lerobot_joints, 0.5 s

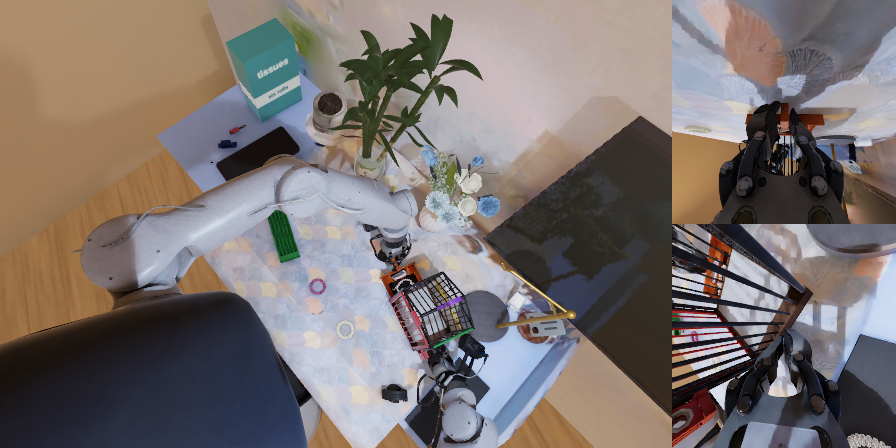R joints -21 -53 -8 -64 12 -17 27, 491 -110 17, 24 67 -70, 50 -71 -50, 0. L joints -1 -78 55 -44 -157 45 -6, 503 151 19, -2 -36 -93, 100 -1 -2, 11. Camera 230 -11 1020, 15 33 -93, 91 -41 0
{"right_j1.pos": -21.2, "right_j2.pos": -52.5, "right_j3.pos": -7.9, "right_j4.pos": -63.8, "right_j5.pos": 12.0, "right_j6.pos": -16.9, "right_j7.pos": 26.6, "right_grip.pos": 0, "left_j1.pos": -0.6, "left_j2.pos": -77.7, "left_j3.pos": 54.8, "left_j4.pos": -43.8, "left_j5.pos": -156.8, "left_j6.pos": 44.7, "left_j7.pos": -5.8, "left_grip.pos": 9}

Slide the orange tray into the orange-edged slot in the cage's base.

{"right_j1.pos": -21.2, "right_j2.pos": -52.5, "right_j3.pos": -7.9, "right_j4.pos": -63.8, "right_j5.pos": 12.0, "right_j6.pos": -16.9, "right_j7.pos": 26.6, "right_grip.pos": 0, "left_j1.pos": -0.6, "left_j2.pos": -78.0, "left_j3.pos": 54.6, "left_j4.pos": -43.9, "left_j5.pos": -157.4, "left_j6.pos": 44.6, "left_j7.pos": -5.2, "left_grip.pos": 0}
